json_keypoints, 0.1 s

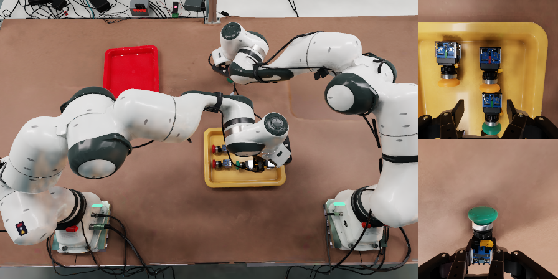R 636 -105 23, 21 -14 -97, 53 85 -1, 31. L 182 -152 66, -1 0 -100, -100 -3 1, 67. Camera -93 27 1032, 35 0 -94, -1 -100 -1
{"right": {"points": [610.0, -88.0, 139.3, 622.3, -126.7, 23.5, 649.3, -83.4, 23.1]}, "left": {"points": [183.7, -151.7, 185.6, 138.3, -153.5, 66.3, 225.7, -150.9, 65.0]}}

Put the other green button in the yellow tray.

{"right": {"points": [612.1, -85.3, 146.1, 632.4, -111.2, 30.2, 643.2, -94.2, 30.1]}, "left": {"points": [209.4, -82.9, 232.2, 172.4, -86.0, 111.9, 246.6, -71.6, 112.5]}}
